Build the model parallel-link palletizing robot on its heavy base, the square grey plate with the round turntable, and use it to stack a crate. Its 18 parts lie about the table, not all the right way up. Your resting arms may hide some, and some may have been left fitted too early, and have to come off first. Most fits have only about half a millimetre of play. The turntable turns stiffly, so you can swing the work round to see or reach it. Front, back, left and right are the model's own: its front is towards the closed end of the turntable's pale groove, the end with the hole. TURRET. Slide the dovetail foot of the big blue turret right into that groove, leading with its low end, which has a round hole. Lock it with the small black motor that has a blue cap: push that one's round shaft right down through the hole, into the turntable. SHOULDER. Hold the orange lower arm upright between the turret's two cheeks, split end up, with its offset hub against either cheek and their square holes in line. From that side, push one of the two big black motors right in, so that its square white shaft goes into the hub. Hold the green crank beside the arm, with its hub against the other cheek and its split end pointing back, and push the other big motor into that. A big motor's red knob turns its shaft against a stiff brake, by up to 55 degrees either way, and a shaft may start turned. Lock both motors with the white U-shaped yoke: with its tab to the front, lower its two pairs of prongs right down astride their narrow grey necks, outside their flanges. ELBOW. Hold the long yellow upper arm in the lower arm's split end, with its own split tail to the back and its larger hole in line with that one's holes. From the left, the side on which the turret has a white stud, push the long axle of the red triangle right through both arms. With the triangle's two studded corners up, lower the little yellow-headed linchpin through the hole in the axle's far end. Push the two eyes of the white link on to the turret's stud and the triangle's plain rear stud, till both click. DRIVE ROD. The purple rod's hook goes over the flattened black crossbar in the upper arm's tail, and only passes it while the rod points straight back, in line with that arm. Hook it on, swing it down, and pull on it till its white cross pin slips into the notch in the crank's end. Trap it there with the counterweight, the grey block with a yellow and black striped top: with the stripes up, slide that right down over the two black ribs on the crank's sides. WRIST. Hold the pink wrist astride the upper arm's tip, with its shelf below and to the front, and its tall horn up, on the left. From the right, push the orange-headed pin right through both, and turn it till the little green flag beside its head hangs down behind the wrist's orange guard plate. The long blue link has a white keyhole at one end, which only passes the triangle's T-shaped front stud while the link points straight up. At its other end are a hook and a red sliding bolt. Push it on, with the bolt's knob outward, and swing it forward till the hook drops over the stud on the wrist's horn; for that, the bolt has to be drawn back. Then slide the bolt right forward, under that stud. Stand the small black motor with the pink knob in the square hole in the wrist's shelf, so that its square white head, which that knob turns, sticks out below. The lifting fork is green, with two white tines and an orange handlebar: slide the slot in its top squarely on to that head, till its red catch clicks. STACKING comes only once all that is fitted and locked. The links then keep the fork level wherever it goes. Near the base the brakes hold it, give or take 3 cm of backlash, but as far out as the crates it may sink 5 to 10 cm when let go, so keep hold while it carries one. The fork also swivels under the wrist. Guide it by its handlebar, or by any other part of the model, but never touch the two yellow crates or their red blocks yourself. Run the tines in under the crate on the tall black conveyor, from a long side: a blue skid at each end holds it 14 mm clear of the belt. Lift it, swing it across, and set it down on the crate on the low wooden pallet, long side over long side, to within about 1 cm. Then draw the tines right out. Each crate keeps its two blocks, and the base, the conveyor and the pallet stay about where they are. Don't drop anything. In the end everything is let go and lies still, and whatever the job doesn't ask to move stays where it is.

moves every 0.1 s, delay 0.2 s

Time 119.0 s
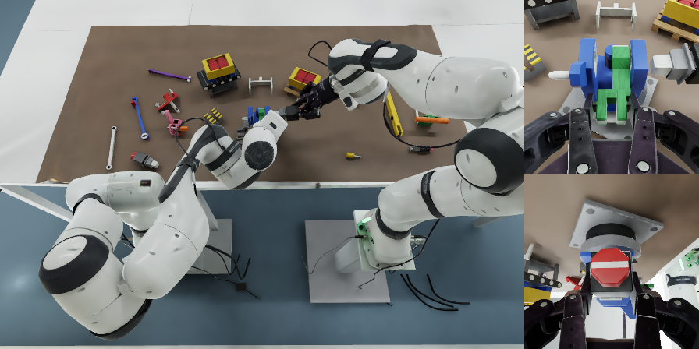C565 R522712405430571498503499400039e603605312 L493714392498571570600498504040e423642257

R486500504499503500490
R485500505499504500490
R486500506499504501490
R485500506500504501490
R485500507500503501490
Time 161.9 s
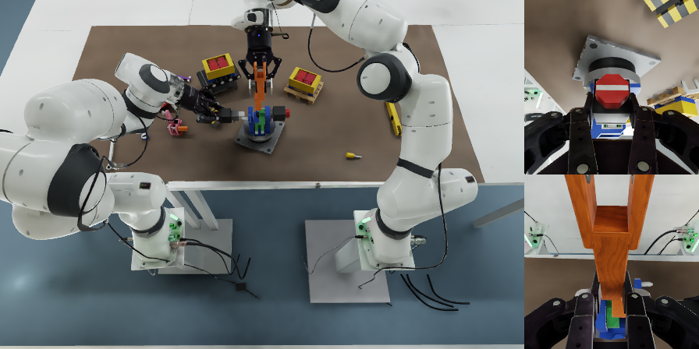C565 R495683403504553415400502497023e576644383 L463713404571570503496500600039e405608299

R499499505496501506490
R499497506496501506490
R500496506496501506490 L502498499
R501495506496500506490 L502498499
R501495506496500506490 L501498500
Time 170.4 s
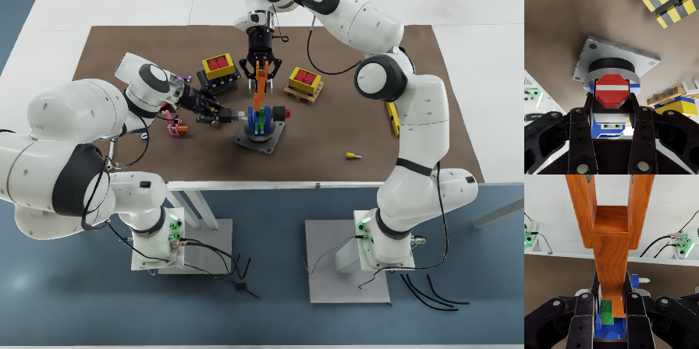C565 R495685405501549413400495496023e576648386 L463713404571570503497499600039e406608299

R501507496501500503490
R501507496
R502506497
R503506497
R503505498
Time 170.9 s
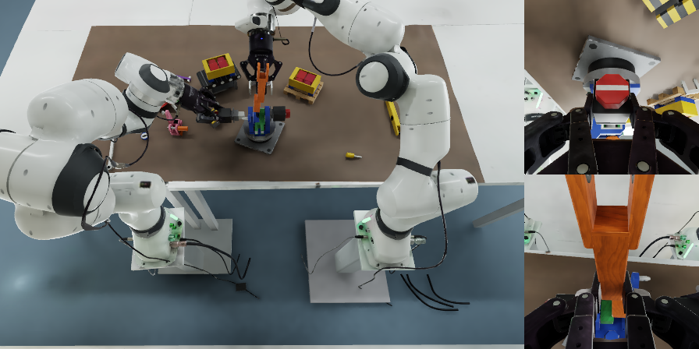C565 R495687405500548412400493496023e577648386 L463713404571570503497499600039e406608299

R503504498
R503503498
R503502498
R504502498
R504502498
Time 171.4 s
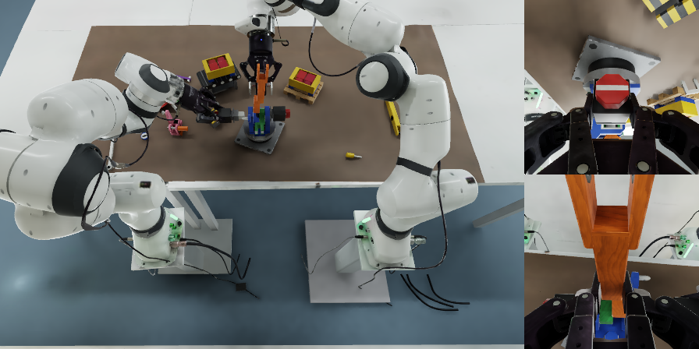C565 R495688405500548412400493496023e577648386 L463713404571570503497499600039e406608299

R504501497
R503502496
R501502496
R500502497
hold
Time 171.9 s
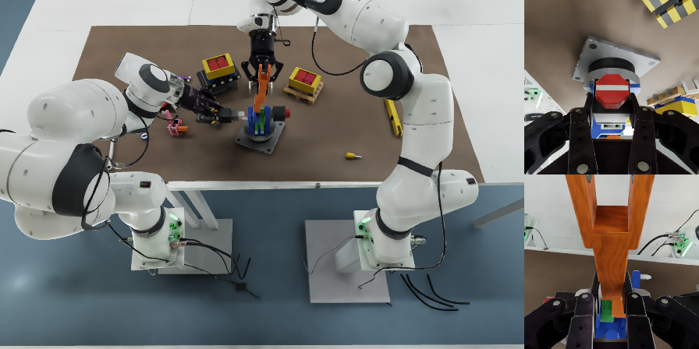C565 R496688405499550413400491496023e579646386 L463713404571570503497499600039e406608299

hold
R500501502
R500501502
R500501502
R500501502
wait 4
R497501501
R495501501
R493502501
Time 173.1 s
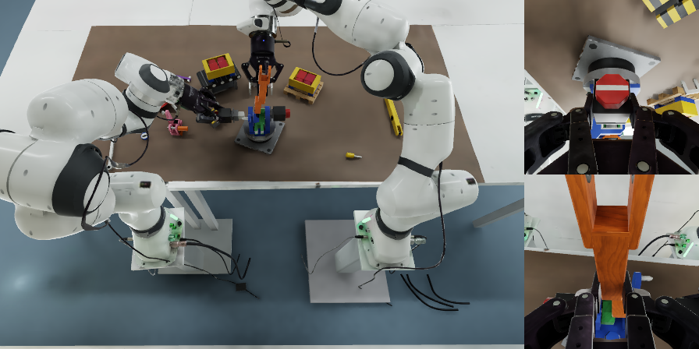C565 R496689404500550413400492496023e579645385 L463713404571570503497499600039e406608299

R492502501
R491504501
R492506501
R492507502
R493509502
R493510502
R493512502
R493513502500500498490
R492514502
R492515502500500496490
R500500500500500500490
hold
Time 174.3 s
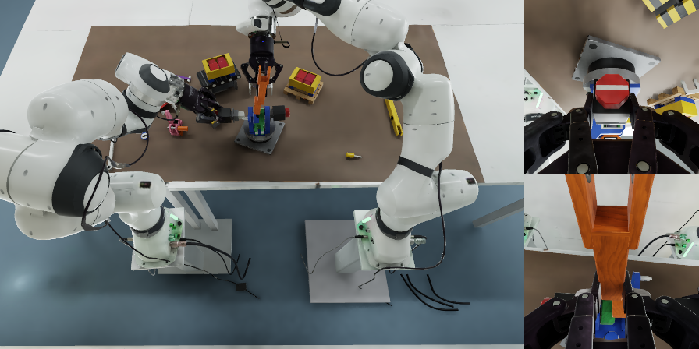C565 R495689404500550413400492496023e579645385 L463713404571570503497499600039e406608299

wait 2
R500497500
R500493500
R500489500
R500485500
R500486499
R500487499
R500489498
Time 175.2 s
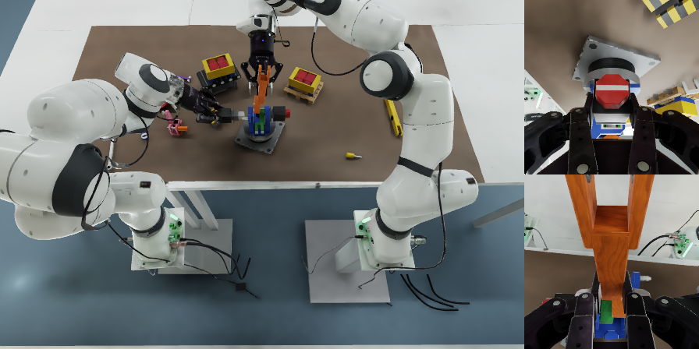C565 R495688405499550413400491496023e579645385 L463713404571570503497499600039e406608299

R500490497
R500491497
R500491497
R500492498
R500494499
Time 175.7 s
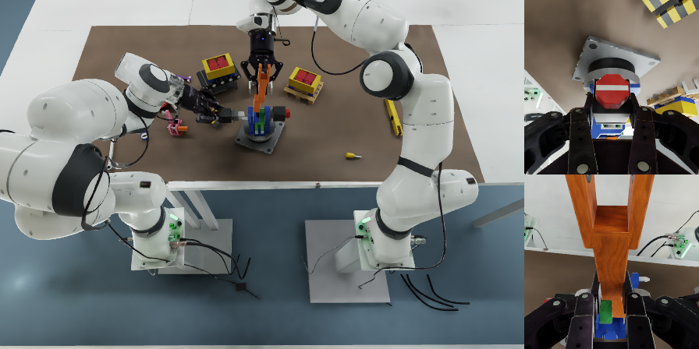C565 R495687405499550413401491495023e579645385 L463713404571570503497499600039e406608299

R500497500
hold
hold
hold
hold
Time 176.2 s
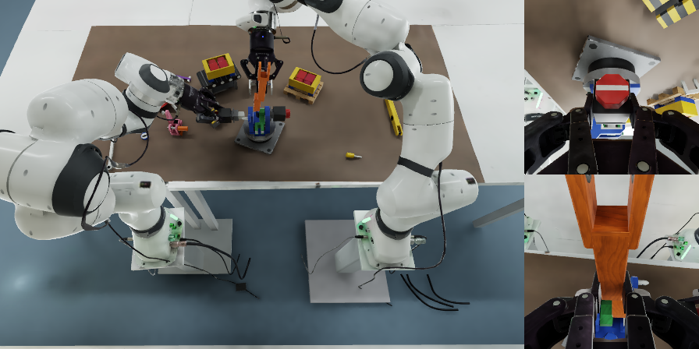C565 R495685404500550413400492496023e579645385 L463713404571570503497499600039e406608299

R501502500500500501490
R502503500500500502490
R503504500500500503490
R504505501499500505490
R505507500499500505490
R505508500500500506490
R503510499500500505490
R501510498501499504490
R500509497501499503490
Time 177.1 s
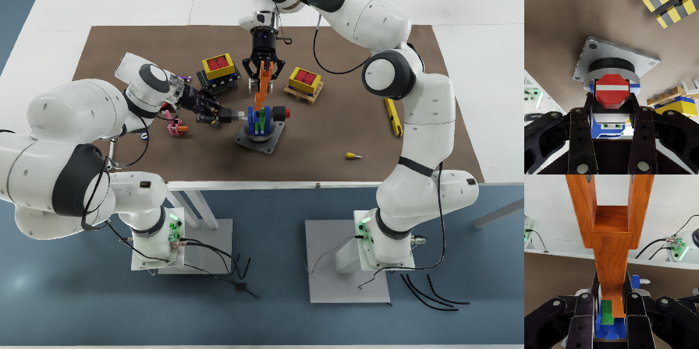C565 R496686405498548412401489496023e580645386 L463713404571570503497499600039e406608299

R499509497
R499509497
R500509498
R500508498
R501507499
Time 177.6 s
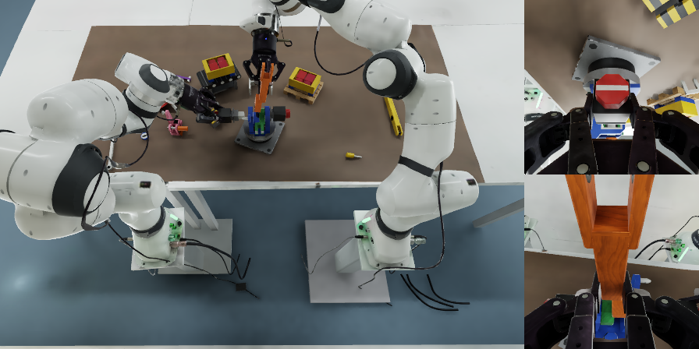C565 R496687405498548412401488496023e581645386 L463713404571570503497499600039e406608299

R501507499
R501506500
R502505499
R502503499
R502502499
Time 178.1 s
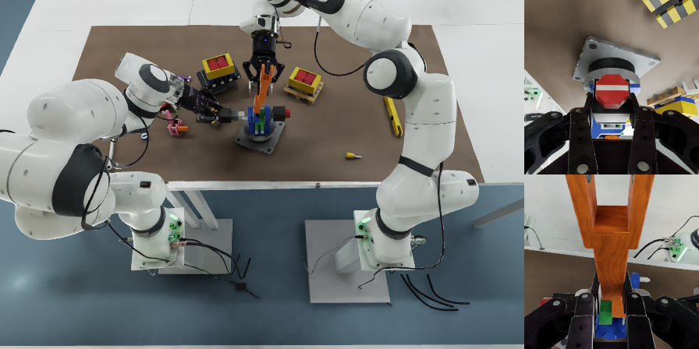C565 R496689405497548412401486496023e581645386 L463713404571570503497499600039e406608299

R502502500
R501502500
R501502501
R501502501
R501502501
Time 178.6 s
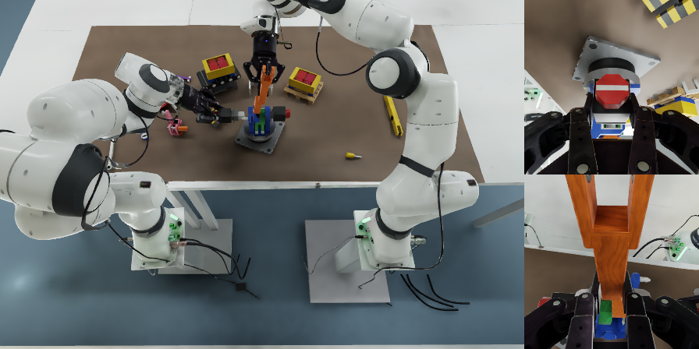C565 R496689404496549413401485496023e582643385 L463713404571570503497499600039e406608299

R501502501
R501502501
R501502501
R501502501
R501502501
R501502501
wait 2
R498501501
R497502501
R495502501
R493502501
R492504501
R492506501
R493507502
R493508502
R494508503500501499490
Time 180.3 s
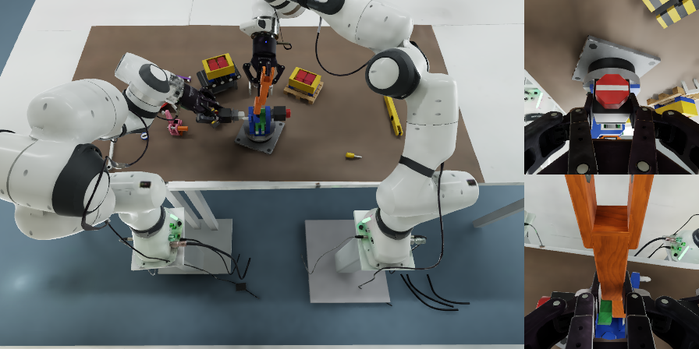C565 R496690404497549413401486495023e582643385 L463713404571570503497499600039e406608299

R494507503
R494508503
R493508503500501497490
R493509503500501496490
R492510503500501495490
R492510503500501494490
R492510503500501494490
R492511503500501494490
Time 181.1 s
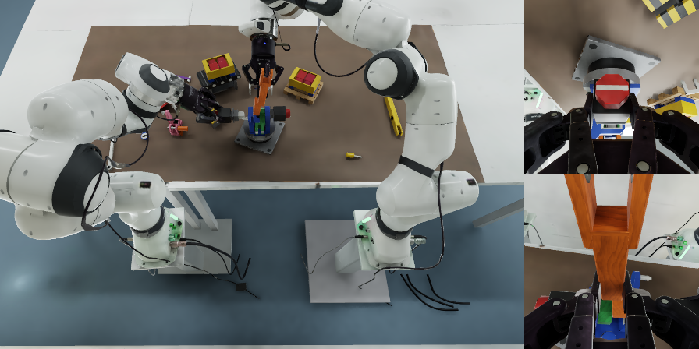C565 R496691404498549413401487495023e581644385 L463713404571570503497499600039e406608299

R493512503500501494490
R493511503500501494490
R492508503499501494490
R493507503499501494490
R493508503500501494490
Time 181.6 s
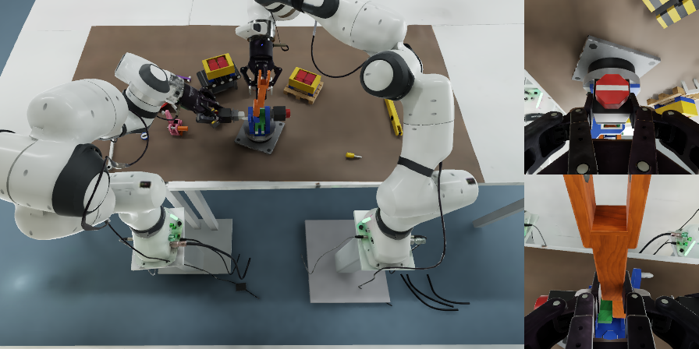C565 R495692404500550413400492495023e579646386 L463713404571570503497499600039e406608299

R494509503500501494490
R494509503500501494490
R494509503500501494490
R493510503500500493490
R494512503499500494490
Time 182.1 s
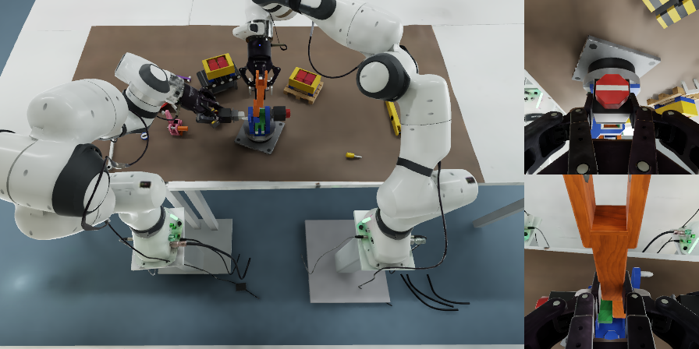C565 R494692404502550414400496495023e577648386 L463713404571570503497499600039e406608299

R494513503499501495490
R495509503499501497490
R496506503
R496504504
R496505504
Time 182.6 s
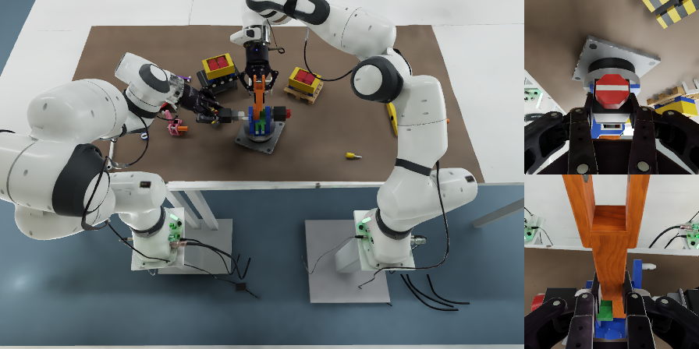C565 R493697404505550413400501494023e575650386 L463713404571570503497499600039e406608299

R496504504 Le505501499
R496503504 Le505501499
R496502503
R496502503
R496502503
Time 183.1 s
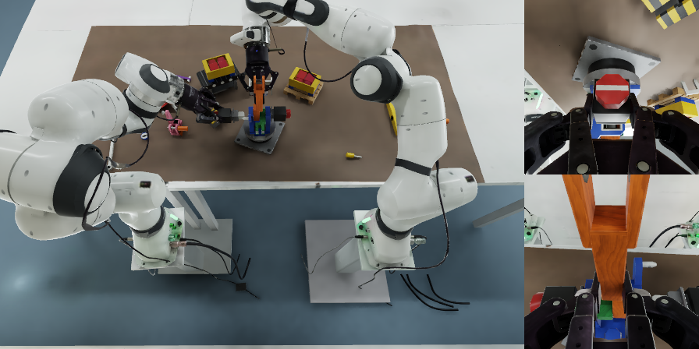C565 R493698404505550413400501495023e574651387 L463714404571571503497499600039e407608299

R496501503
R497501503
R497500503
R497499502 L502499501
R498498501 L502499501
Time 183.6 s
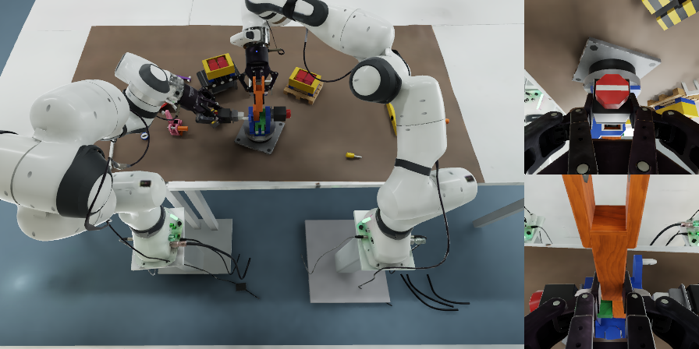C565 R493699404505550414400502495023e574651387 L462714404570571503497500600039e407608298

R498498500 L502499501
R499498500 L501499501
R499498499 L501499501
R499498499 L501499501
R499498499 L501499501
